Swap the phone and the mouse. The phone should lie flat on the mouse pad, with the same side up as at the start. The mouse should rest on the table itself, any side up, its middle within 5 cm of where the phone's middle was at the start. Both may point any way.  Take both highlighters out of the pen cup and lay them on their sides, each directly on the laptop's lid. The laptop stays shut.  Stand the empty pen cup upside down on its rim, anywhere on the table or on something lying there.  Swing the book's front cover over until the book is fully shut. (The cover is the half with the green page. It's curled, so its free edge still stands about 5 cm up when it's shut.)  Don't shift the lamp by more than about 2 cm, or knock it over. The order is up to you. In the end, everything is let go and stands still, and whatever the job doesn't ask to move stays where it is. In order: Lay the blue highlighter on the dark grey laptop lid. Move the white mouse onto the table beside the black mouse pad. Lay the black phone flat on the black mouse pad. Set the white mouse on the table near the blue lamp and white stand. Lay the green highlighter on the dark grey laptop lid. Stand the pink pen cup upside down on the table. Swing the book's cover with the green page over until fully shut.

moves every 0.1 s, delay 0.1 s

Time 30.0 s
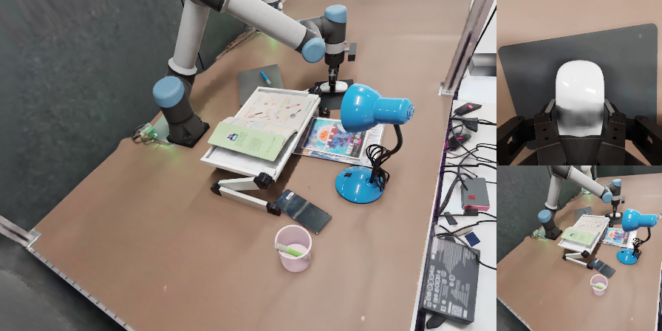C547 R560674507500600500469500405051

R501495499
R501497499
R501498499
hold
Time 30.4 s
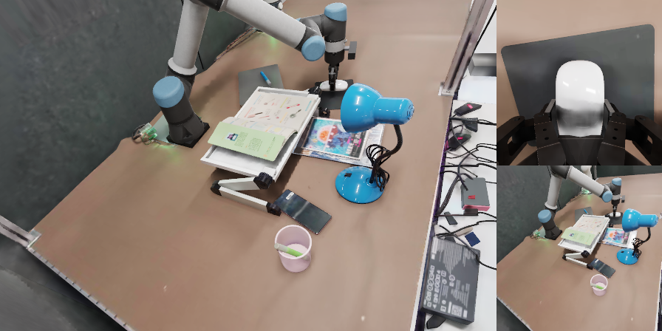C547 R560673507500600500469500405051

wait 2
R503502523500494500490
R504505575499483500490
R501509627499471501490
R499510617499474501490
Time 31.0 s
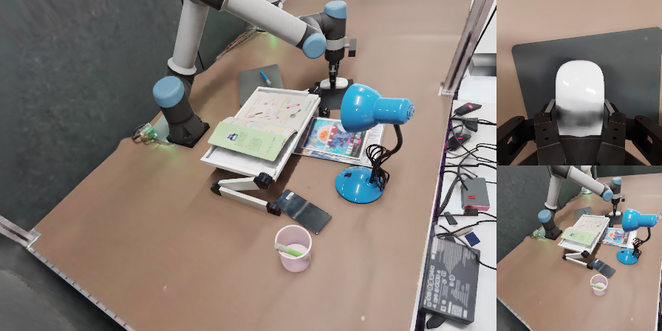C547 R561672513501600500474501403051

R494511615500474501490
R493509579500482501490
R493508551500489501490
R495507529500494501490
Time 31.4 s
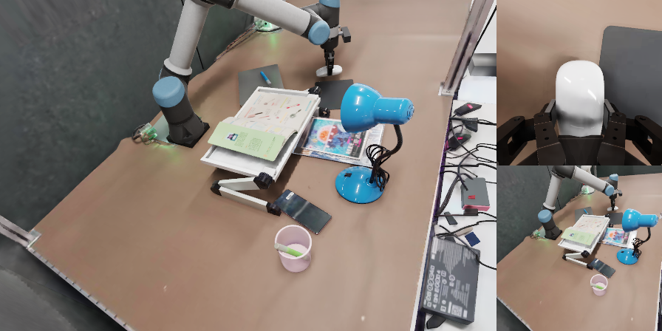C547 R561673539501600500495500400051

R496507515500497501490
R497506508
R497506504
R498506503
